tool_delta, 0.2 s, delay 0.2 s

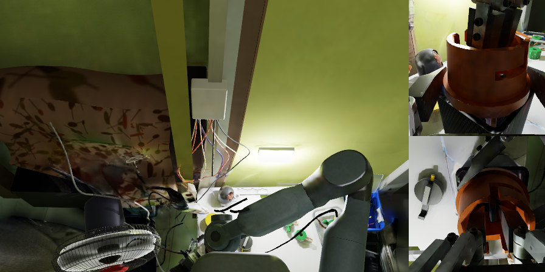R 49 1180 249, -1 98 17, -100 -1 -3, 17. L 51 1190 252, 75 8 65, 65 0 -76, 82. Camera 1300, 0 87 49, 100 0 0

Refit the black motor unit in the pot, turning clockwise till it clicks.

R493490457500503503501 L500500500500500500459
